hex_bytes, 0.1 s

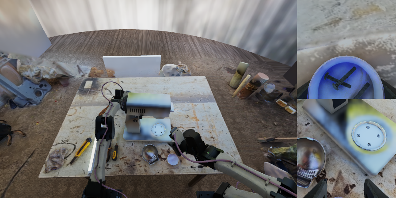R 123 745 337, -54 64 54, 71 0 71, 36. L -189 905 769, 25 72 65, 93 0 -37, 61. Camera 924, -1 75 66, 100 1 0

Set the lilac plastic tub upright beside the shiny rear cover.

8008008008008008009A38497FF78480080C8035FF
